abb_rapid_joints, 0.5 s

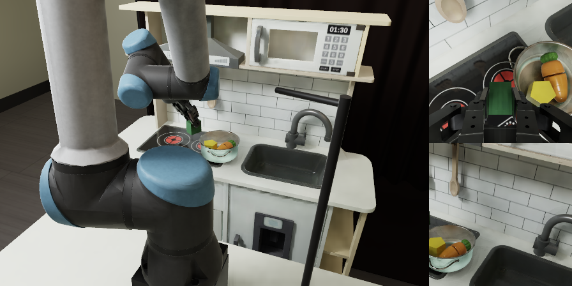R joints -164 -82 138 -168 -113 45, 427 166 99, 43 -27 -86, -54 -84 -1, 25. Camera -379 -203 520, 82 30 -49, 35 -94 1
MoveAbsJ [-163.7,-81.7,137.9,-167.7,-112.5,44.8], vmax, fine, tool0;
g_MoveTo 24.6;

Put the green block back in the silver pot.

MoveAbsJ [-169.4,-84.7,140.6,-171.2,-110.0,37.3], vmax, fine, tool0;
g_MoveTo 0.0;
